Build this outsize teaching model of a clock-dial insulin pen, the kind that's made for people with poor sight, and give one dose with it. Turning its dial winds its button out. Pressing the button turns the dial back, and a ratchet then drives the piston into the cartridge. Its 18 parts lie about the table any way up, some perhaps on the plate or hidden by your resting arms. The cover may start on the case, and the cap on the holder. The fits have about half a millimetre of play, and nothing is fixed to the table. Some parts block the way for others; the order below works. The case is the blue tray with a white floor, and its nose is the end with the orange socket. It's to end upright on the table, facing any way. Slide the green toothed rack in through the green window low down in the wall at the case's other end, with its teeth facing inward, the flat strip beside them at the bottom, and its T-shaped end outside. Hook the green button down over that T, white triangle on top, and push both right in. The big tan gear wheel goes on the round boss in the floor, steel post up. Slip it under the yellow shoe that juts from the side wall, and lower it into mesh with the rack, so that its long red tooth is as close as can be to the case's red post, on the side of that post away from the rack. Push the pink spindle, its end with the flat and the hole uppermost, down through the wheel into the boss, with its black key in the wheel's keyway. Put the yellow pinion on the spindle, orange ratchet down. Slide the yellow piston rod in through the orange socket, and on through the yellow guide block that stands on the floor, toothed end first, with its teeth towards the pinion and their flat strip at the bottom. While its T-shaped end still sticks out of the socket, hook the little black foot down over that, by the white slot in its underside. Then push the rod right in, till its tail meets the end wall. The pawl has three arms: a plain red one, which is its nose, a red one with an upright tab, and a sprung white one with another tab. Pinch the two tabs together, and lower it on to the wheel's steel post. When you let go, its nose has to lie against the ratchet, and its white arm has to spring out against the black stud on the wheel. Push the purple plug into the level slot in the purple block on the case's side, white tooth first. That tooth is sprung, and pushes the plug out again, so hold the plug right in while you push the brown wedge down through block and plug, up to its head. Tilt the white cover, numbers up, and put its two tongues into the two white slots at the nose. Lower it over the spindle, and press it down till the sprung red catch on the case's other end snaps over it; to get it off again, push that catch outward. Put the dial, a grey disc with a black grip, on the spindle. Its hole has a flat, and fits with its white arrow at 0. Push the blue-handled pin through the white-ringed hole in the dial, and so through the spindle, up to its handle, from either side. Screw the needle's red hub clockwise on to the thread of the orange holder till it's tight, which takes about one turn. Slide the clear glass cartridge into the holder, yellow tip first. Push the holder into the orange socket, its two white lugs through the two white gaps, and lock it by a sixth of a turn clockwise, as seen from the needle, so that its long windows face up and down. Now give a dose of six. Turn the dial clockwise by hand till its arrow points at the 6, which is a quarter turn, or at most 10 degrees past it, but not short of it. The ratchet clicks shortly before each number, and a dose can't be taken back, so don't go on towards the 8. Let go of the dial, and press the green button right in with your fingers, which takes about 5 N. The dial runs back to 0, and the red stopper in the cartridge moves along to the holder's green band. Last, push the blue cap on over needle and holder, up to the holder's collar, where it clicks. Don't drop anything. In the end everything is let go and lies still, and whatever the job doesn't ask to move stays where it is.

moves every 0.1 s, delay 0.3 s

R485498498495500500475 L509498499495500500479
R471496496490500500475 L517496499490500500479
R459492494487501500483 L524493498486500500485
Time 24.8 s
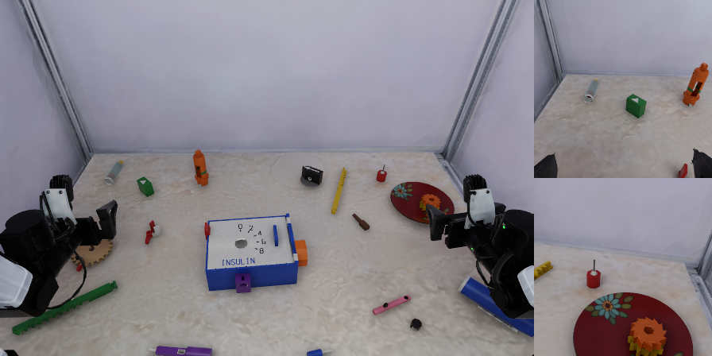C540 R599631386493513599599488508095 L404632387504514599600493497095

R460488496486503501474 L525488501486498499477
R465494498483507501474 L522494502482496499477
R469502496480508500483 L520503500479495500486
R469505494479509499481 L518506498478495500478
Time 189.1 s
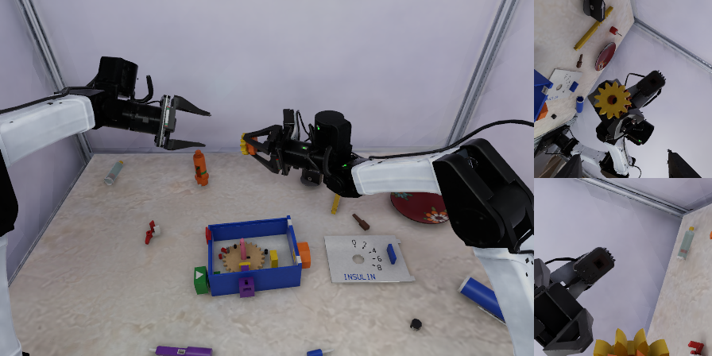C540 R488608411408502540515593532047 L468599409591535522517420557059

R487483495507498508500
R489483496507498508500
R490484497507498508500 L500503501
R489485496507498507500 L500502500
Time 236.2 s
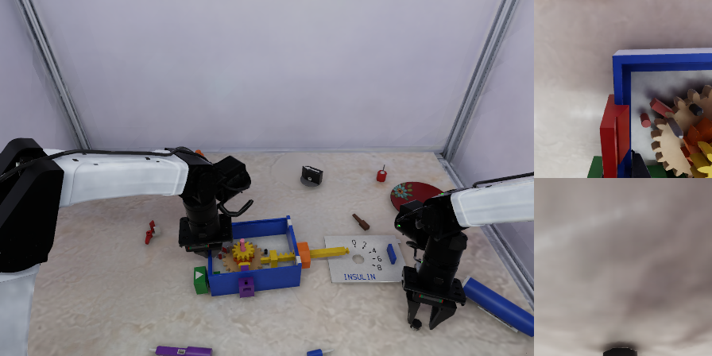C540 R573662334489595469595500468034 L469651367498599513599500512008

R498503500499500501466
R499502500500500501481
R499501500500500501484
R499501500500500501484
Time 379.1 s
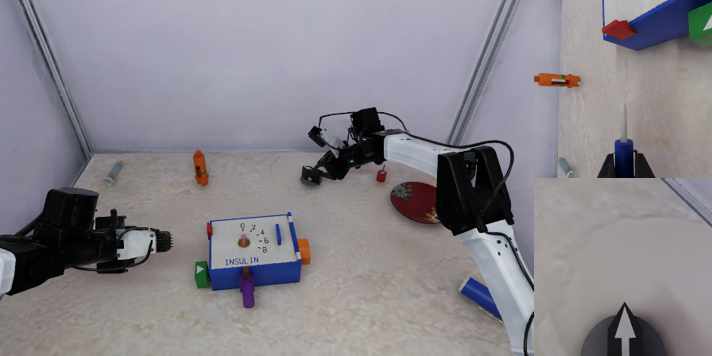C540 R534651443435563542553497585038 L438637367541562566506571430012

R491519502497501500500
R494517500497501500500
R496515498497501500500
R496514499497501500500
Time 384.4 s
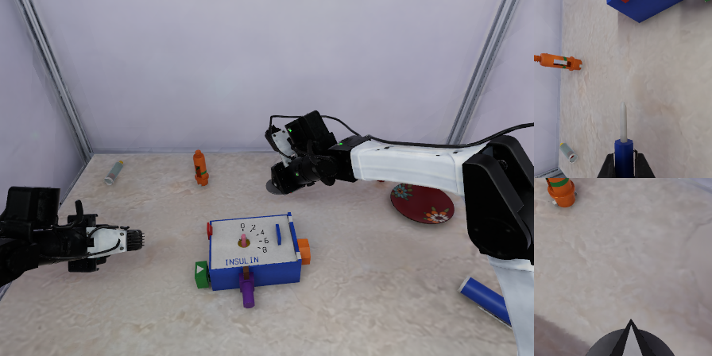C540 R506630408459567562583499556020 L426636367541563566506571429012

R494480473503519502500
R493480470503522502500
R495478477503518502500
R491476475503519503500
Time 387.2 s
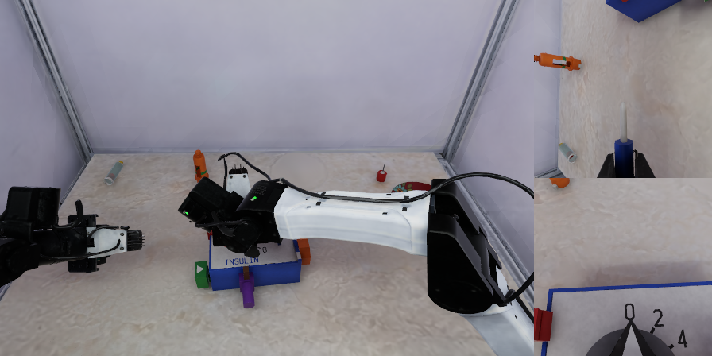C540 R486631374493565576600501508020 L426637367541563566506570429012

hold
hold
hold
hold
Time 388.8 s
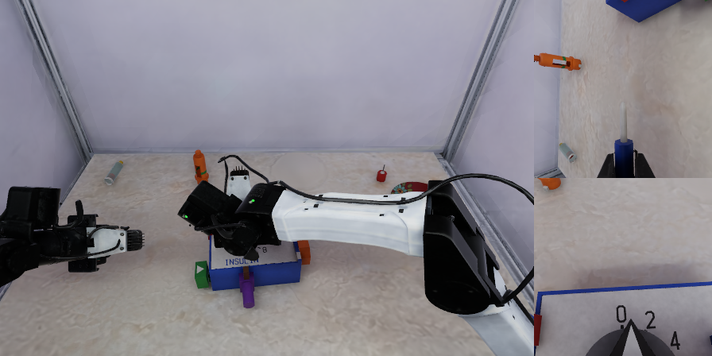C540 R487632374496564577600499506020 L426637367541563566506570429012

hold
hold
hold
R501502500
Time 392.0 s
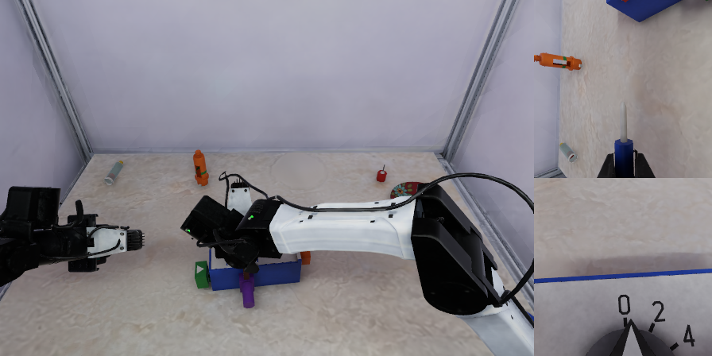C540 R487639374495564577600500506020 L426636367541563566506570429012

R501505501
R501504501
R501503501
R501503500
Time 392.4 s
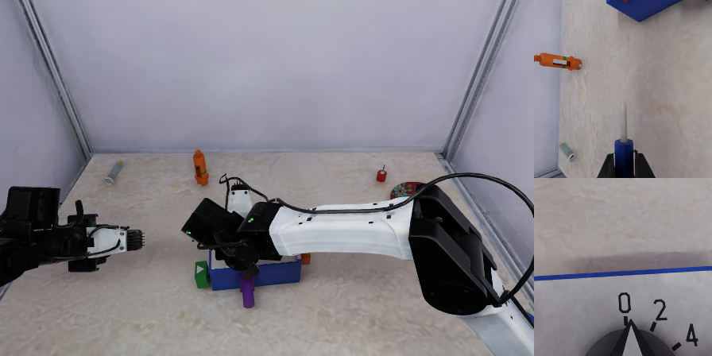C540 R487640374495564577600500506020 L426636367541563566506570429012

R501503499
R501503499
R501503499
R501503499
R501503499
R501503499
R501503499
R501503499
R501503499499500500522
R500503499499500500522
R501501499499500500517
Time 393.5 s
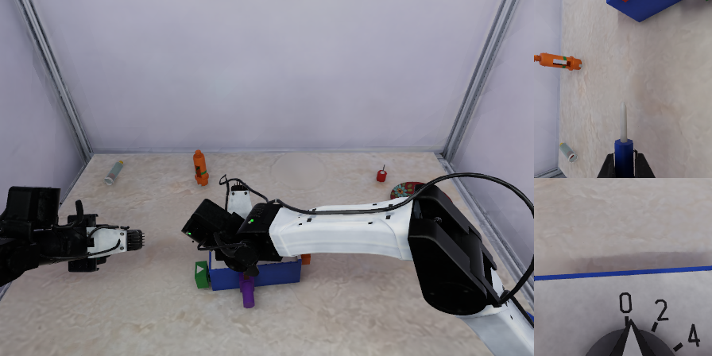C540 R487641374495564577600500507020 L426636367541563566506570429012

R500497501
R500495501
R500495501
R500495501
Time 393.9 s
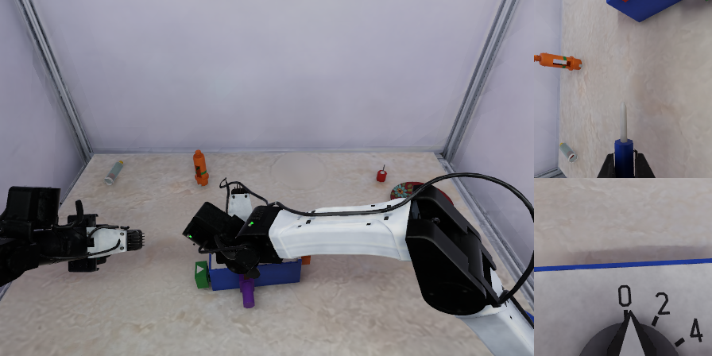C540 R487643373495565576600499507041 L426636367541563566506570429012

R500495501
R500485495
R500475489
R500466485 L515502501
R498457484 L530504502
R497453483502500503500 L540506503500500499500
R508450494502501503500 L544507504
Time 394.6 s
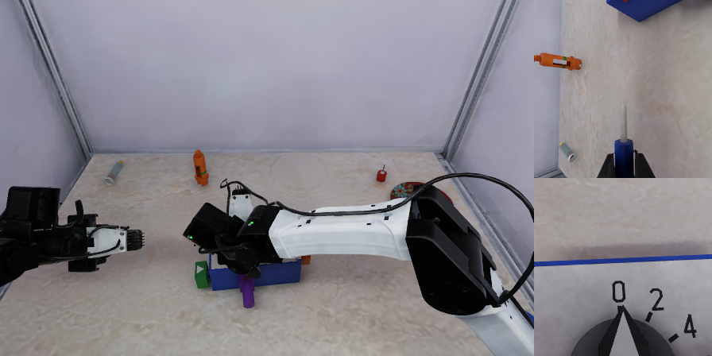C540 R488643373497566575600497507041 L426636368541563566506571429012

R519448507502501504500 L541505507501496497500
R526448516502501504500 L538503509502495497500
R533457523501501504500 L539500510502495497500
R539472526 L539499511503494496500
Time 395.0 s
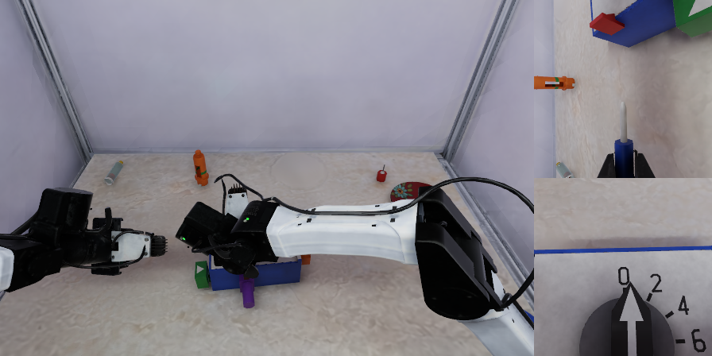C540 R488638369497567574600496508041 L438640367543565563501569428012

R539486525499498500500 L540499510503495496500
R536490525498497501500 L541501508502495496500
R532487525499496503500 L541501508502495497500
R529483525500496504500 L541500508502495497500
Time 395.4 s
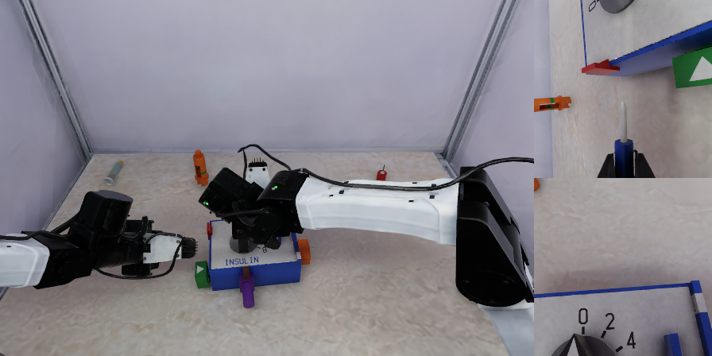C540 R498628376498567574600498504041 L451642368543565563500570428012

R530480526500495505500 L535498507502495497500
R529480526500495505500 L528497505502495497500
R529483526500495504500 L522497504501496497500
R530484526500495503500 L514497502501496497500
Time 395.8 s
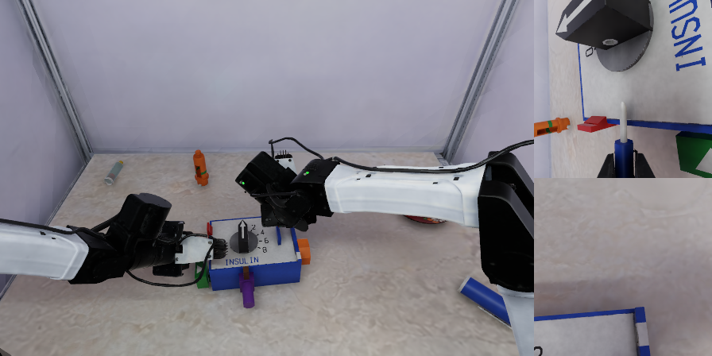C540 R511630384500570571600496504041 L464645370543564563500570429012

R529485525501495503500 L507499501500497497500
R529485524501495503500 L503499499500497498500
R530484525501495503500 L502499499
R530483526501494504500 L502499499
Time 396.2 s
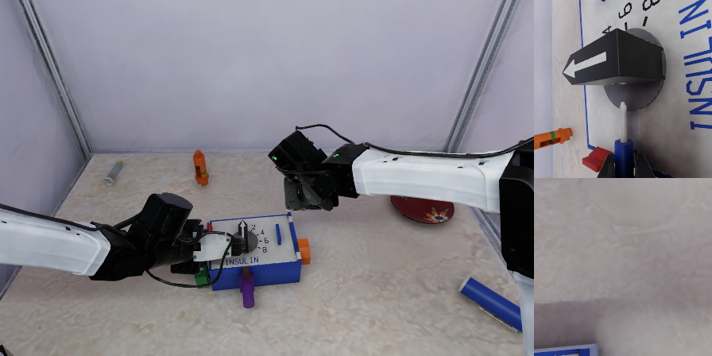C540 R522629393499572569600496505041 L471644371543563565502571429012

R529484525501494504500 L502500498
R529487525501494503500 L502500498
R528489525501494503500 L502500499
R527490524501494503500
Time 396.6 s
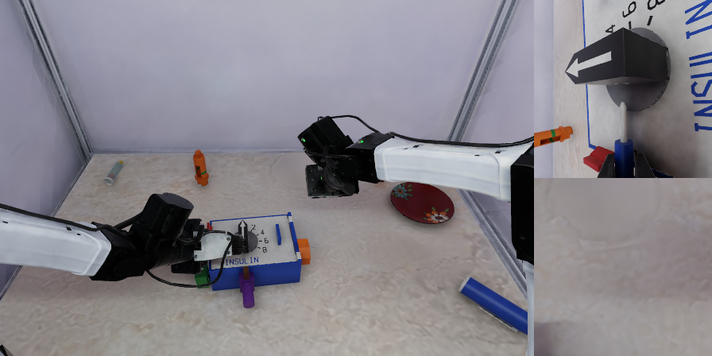C540 R534630401499574567600497505041 L471644371542563565504571430012

R527494525501494503500
R527499525501494503500
R525502525501494502500
R524509526501494502500
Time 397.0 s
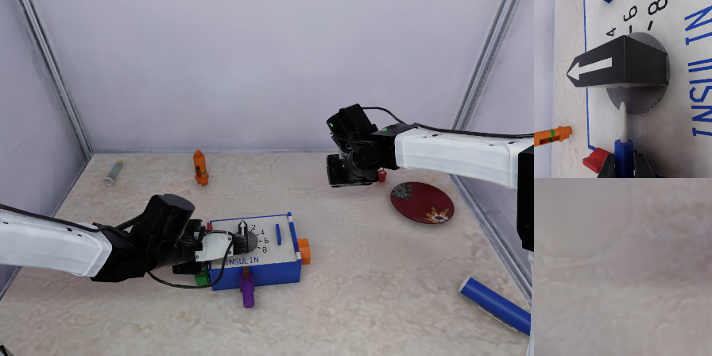C540 R546630409498576565600497506041 L471644371542563566505571429012

R524516527500494501500
R522521527500494501500
R523522528500494501500
R523518529501495502500
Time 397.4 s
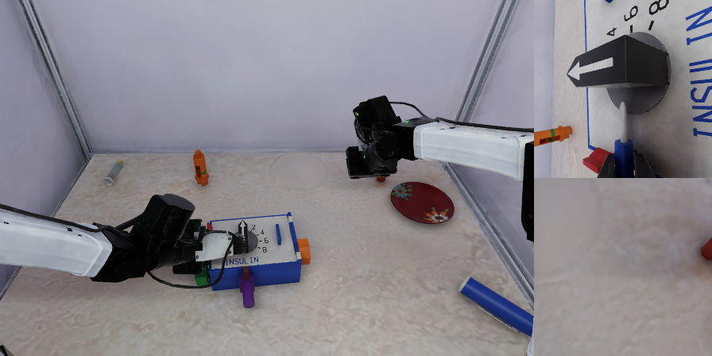C540 R557631416497576564600498507041 L471644371542562566505571429012

R522514530502495502500
R522511532502495502500
R521507535503494502500
R519504535504494502500
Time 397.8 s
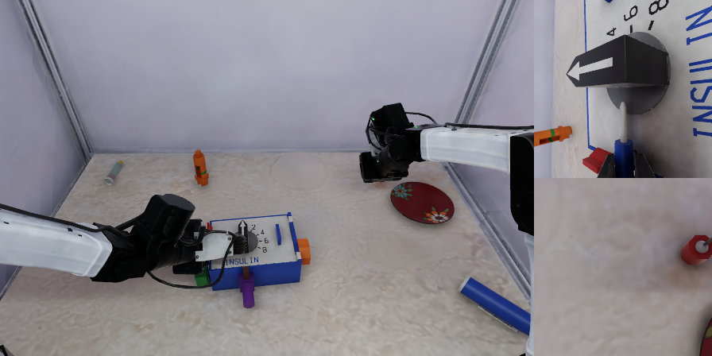C540 R568641422497580560600498508041 L471644371542562566505571429012

R512500527505495502500
R509499523504495502500
R506498521504495502500
R506497522504495502500
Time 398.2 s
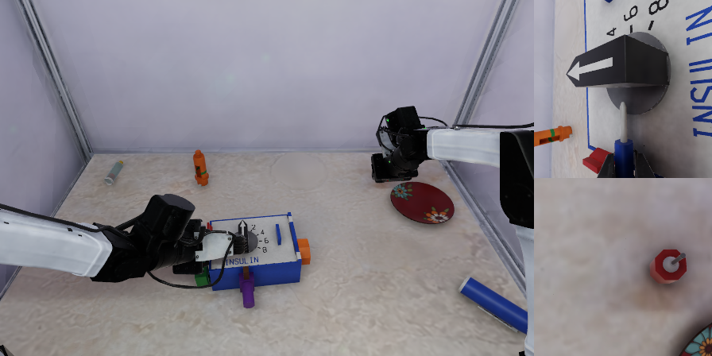C540 R577648429497581558600498508041 L471644371542562566505571429012

R507498520504496502500
R507498517503497502500
R504497515504497502500
R501495515504497502500
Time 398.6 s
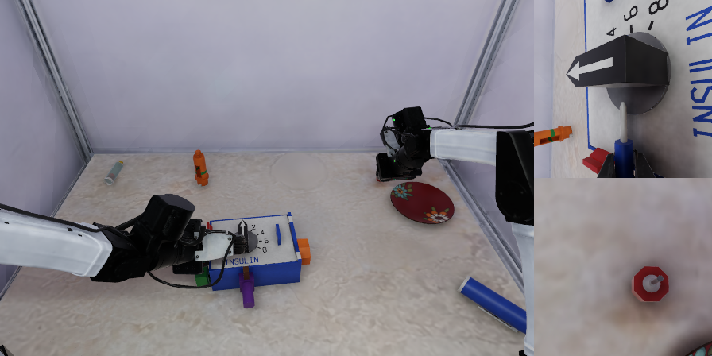C540 R581650433496581558600498510041 L471644371542562566505571429012

R501495514504496502500
R501495515504497502500
R502495514504497501500
R501494513504497501500
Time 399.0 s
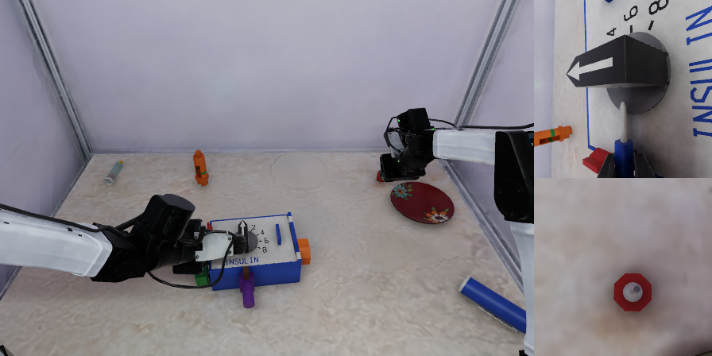C540 R584652435496582557599498510041 L471644371542562566505571429012

R498492511504497501500
R497491510504497502500
R496491510504498502500
R496491510504498502500
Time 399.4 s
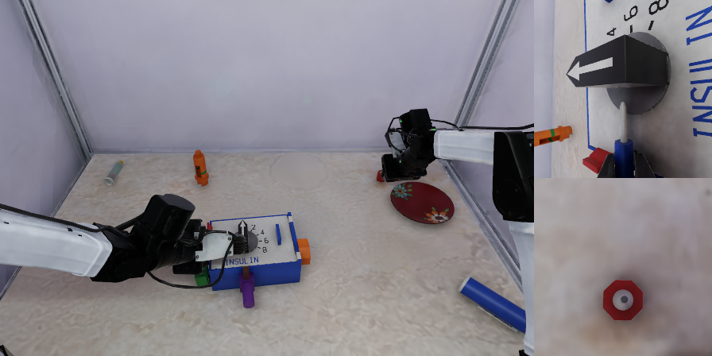C540 R586653436495582557599498510041 L471644371542562566505571429012

R497491510504498502500
R497492508503498501500
R498495506502498501500
R499498504
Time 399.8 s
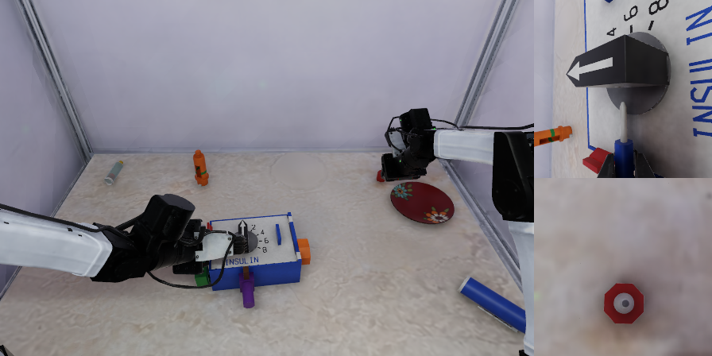C540 R585653437495581558599499511041 L471644371542562566505571429012

hold
hold
hold
hold
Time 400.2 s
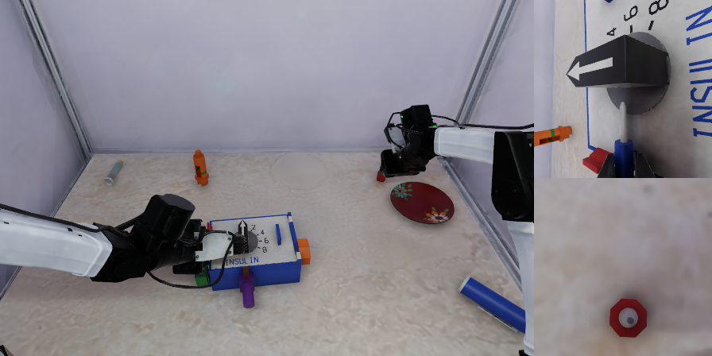C540 R585651439493580559599500513041 L471644371542562566505571429012

hold
L500500500492501499500
L500500501484501498500
L500501501477501498500
L497505499472500498500
L494513492468501499500
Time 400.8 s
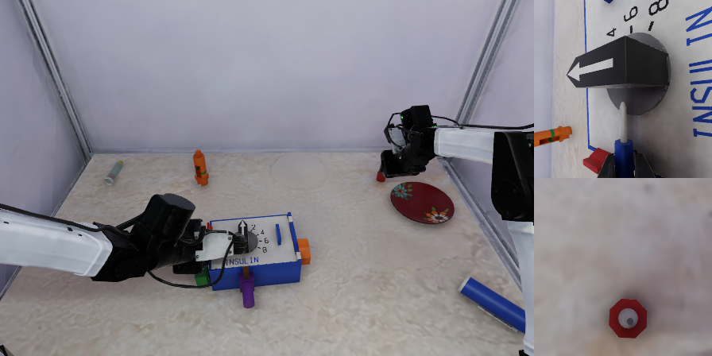C540 R585651439492580559599500513041 L472643371543563565505570429012

L493517486465502499500
L494517484464502499500
L495514484463501499500
L495512483463501498500
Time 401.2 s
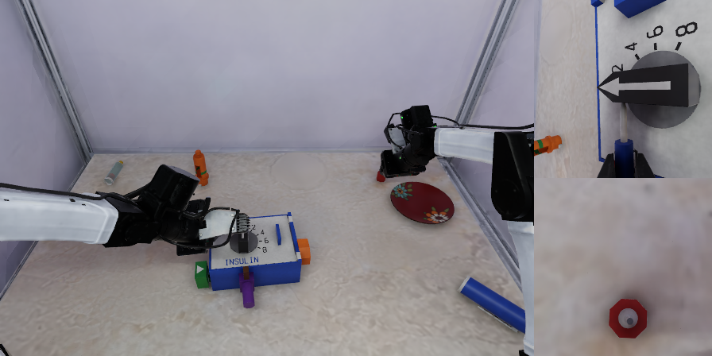C540 R585651439492580559599500513041 L474640375546572552506556417012

L494511481463501498500
L493510479470501499500
L493509478478501500500
L493507478484500500500
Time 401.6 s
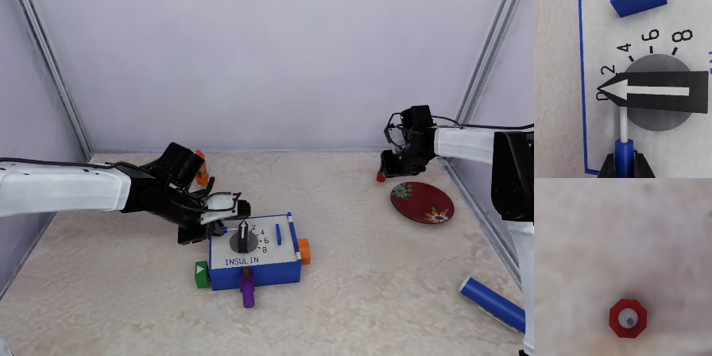C540 R585651439492580559599500513041 L474642376548582531506532406012

L494505482488500500500
L495503487491499499500
L496502489492499499500
L496501492494499499500
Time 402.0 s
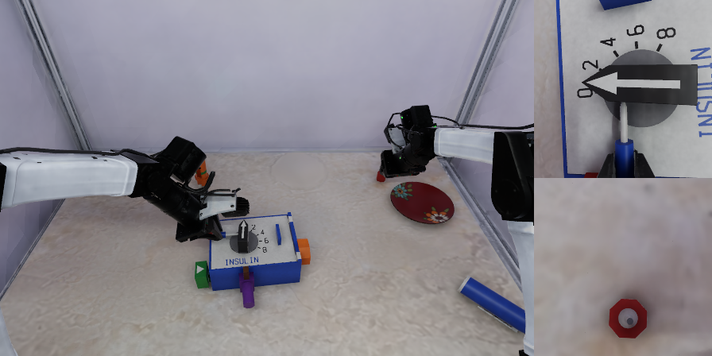C540 R585651439492580559599500513041 L474643374548586517505517402012

L496501495496499500500
L497500498
hold
hold
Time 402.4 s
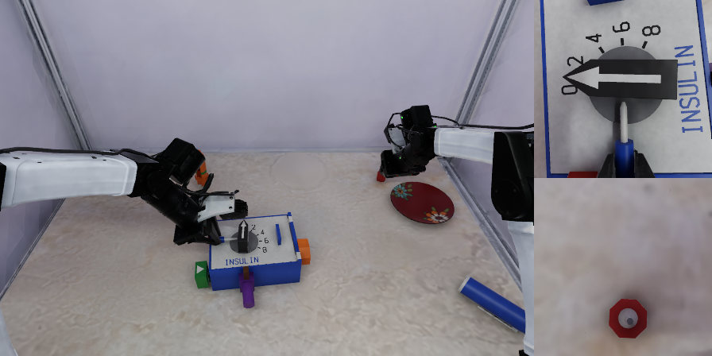C540 R585651439492580559599500513041 L473644371548587512505511401012

hold
L501498502
L501498501
L501498502
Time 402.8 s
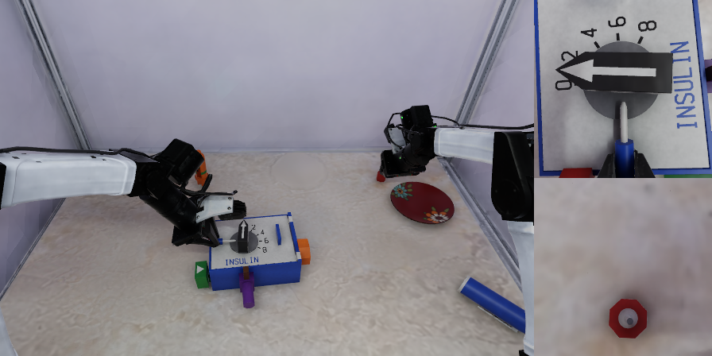C540 R585651439492580559599500513041 L472644371548587511506509401012

L501499502
L501499501
hold
L500499502
L501498503
L501498503
L500499502
hold
L499502500
L499502500
hold
L499502500
L499502500
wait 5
L499502500
L499502500
L499502500
L499502500
L499502500
L499502500
L499502500
L499502499
hold
hold
hold
L500502499
hold
hold
hold
L503501499
L506501499
L506500499
L507499500
L508497500
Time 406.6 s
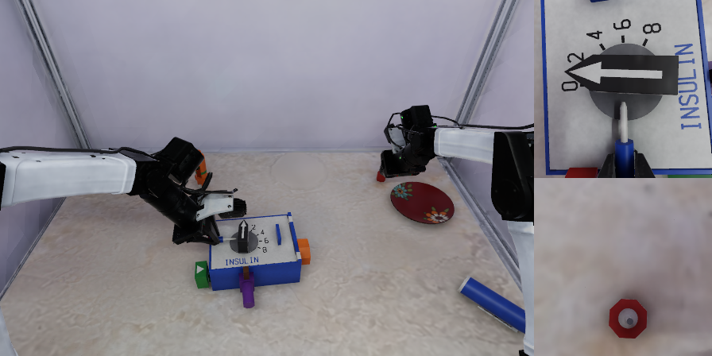C540 R585651439492580559599500513041 L473644372548587512506510401012

L511496500
L514495500
L513494501
L511494501
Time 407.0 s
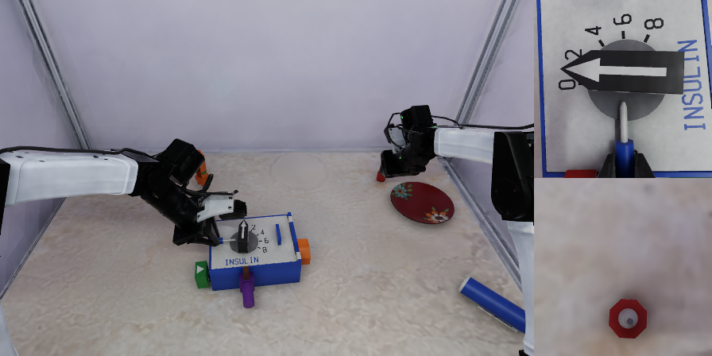C540 R585651439492580559599500513041 L472645372547588511506510401012

L510494501
L509494501
L509494501
L509494501
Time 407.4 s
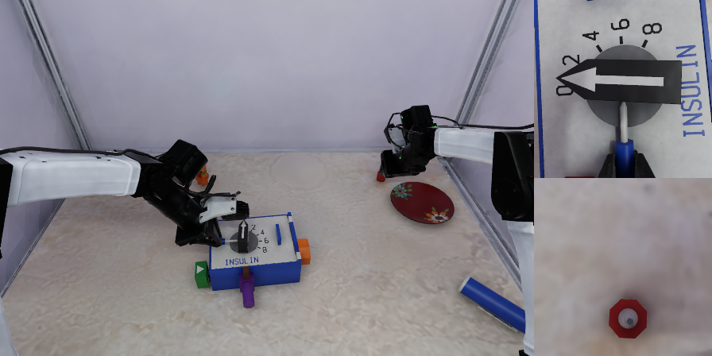C540 R585651439492580559599500513041 L474645372547588512506510401012

L508494501
L506494501
L505495501
L505495501
L505495501501501497500
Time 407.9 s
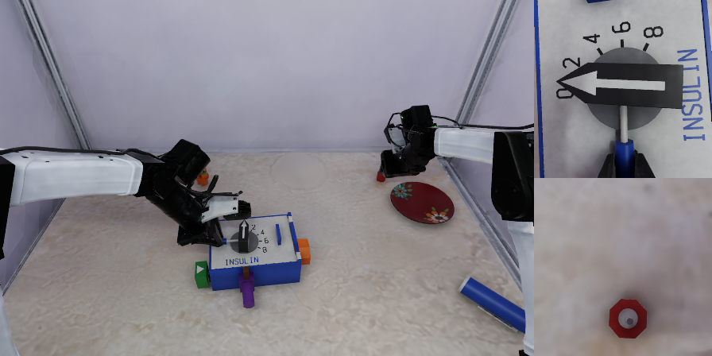C540 R585651439492580559599500513041 L474645372546588511506510401012

L505495501501501497500
L505495501501501497500
L505495501501501497500
L505495501501501497500
L505496501501501497500
L505496501501501497500
L505496501501501497500
L505496501
L504496501
L504496501
L504496501
L504496501
L503497501
L502498500
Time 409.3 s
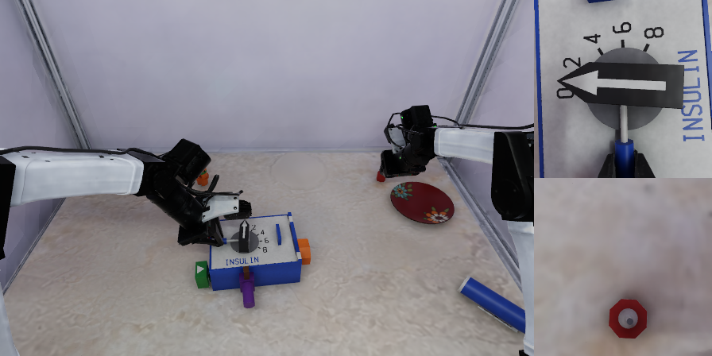C540 R585651439492580559599500513041 L475645372546588511507509401012

hold
L494502500
L494502500
L497502500
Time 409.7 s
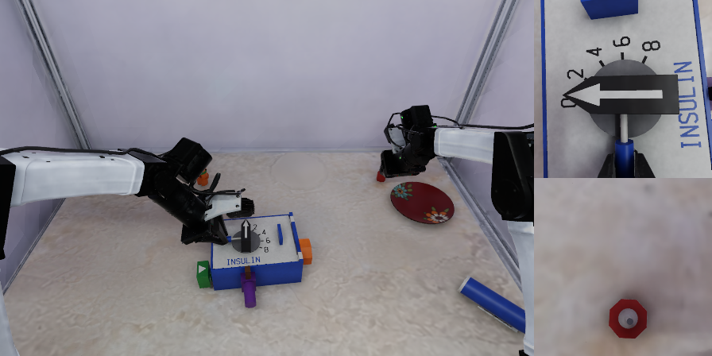C540 R585651439492580559599500513041 L477644372550586511506510401012

L501502500499500502500
L503502500499500501500
L506501500
L509501500
L511501501
L511500501
L510500501
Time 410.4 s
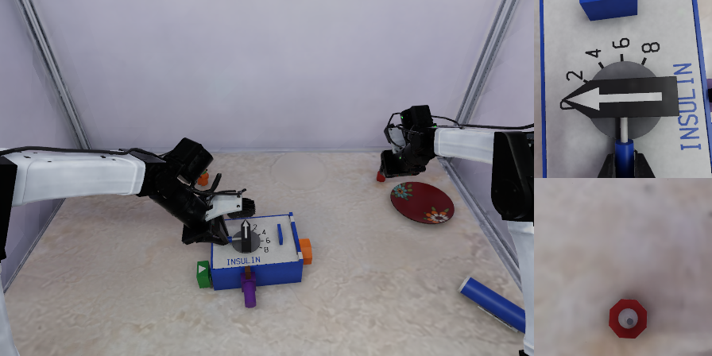C540 R585651439492580559599500513041 L478644372550586511506510401012

L510500501
L511500501
L510500501
L508500501
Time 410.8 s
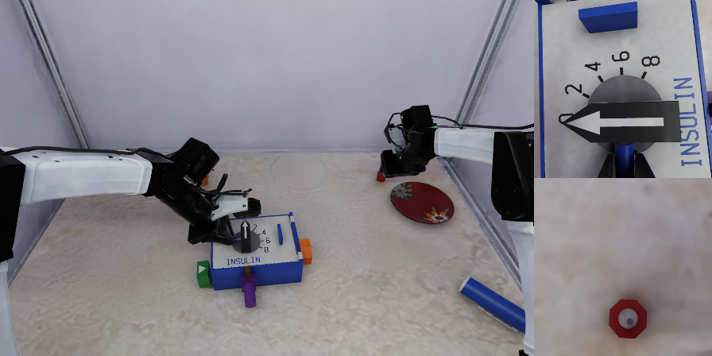C540 R585651439492580559599500513041 L480644372550586511505509401012

L505500501
L504500501
L504500501
L503500501
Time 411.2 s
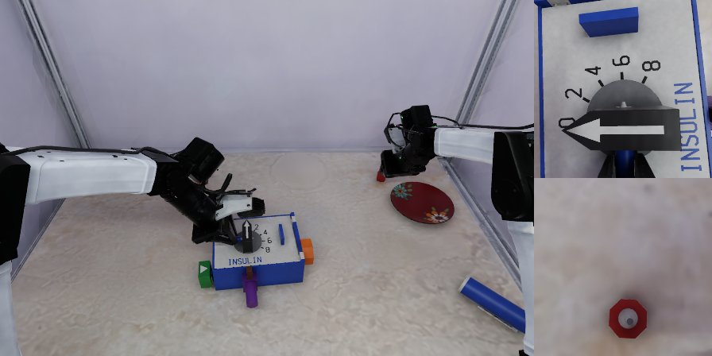C540 R585651439492580559599500513041 L482644372549586510506509401012

L502501501
hold
hold
hold
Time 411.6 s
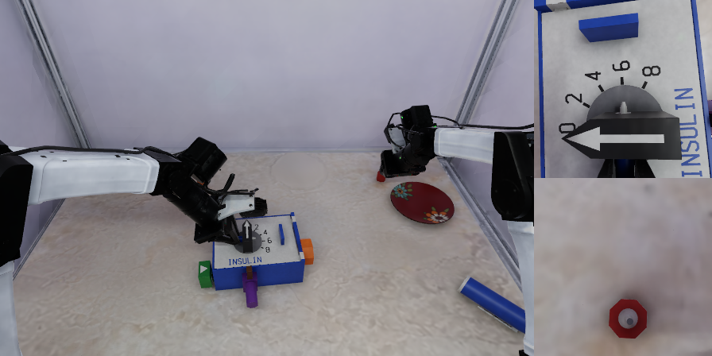C540 R585651439492580559599500513041 L483644372549586511505509401012

R498512508501503500500 L500501501500501500514
R496524517501505500500 L500501500500501500514
R496524517501504500500 L499501500500500500511
R498528517500504500500 L493508497
R497526513499503500500 L493508497
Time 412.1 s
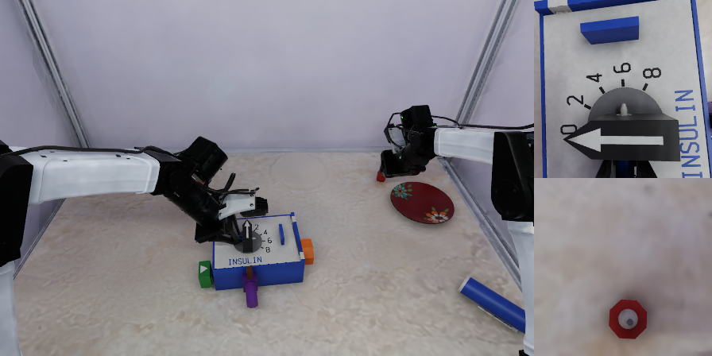C540 R585651440492580560599500513041 L484643372550586511505510401019

R497516514 L490499498
R497512511 L487492498
R498511506 L486488498
R498508504 L485483497
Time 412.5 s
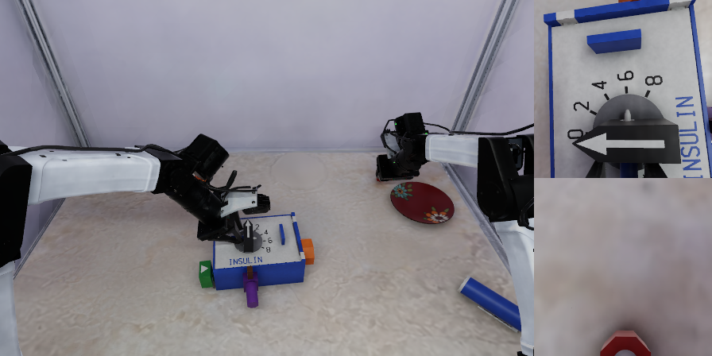C540 R585659445494580560599500510041 L485642373551585512505511401025

R498506503 L486480497
R498506501 L485478497
R498506500 L484478497
R498506500 L483479497
